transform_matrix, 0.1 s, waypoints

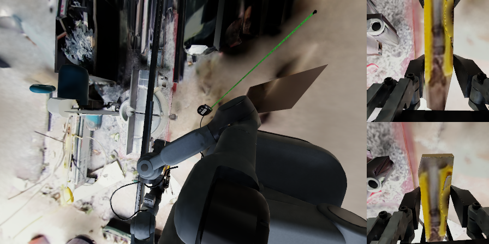R 216 -71 136, 0 17 -98, -100 0 0, 36. L 217 1 134, 0 -50 -87, -100 0 0, 32. Camera 45 -365 954, 15 12 -98, -97 -18 -17
right matrix: 0.002 -1.000 0.001 0.216 -0.985 -0.001 0.175 -0.071 -0.175 -0.002 -0.985 0.136; gripper: 0.036
left matrix: -0.001 -1.000 0.005 0.217 -0.865 -0.001 -0.501 0.001 0.501 -0.004 -0.865 0.134; gripper: 0.032

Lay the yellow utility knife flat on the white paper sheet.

right matrix: 0.002 -1.000 0.007 0.218 -0.986 0.000 0.169 -0.071 -0.169 -0.007 -0.986 0.138; gripper: 0.062
left matrix: 0.000 -1.000 0.006 0.215 -0.866 -0.004 -0.500 0.002 0.500 -0.005 -0.866 0.134; gripper: 0.000
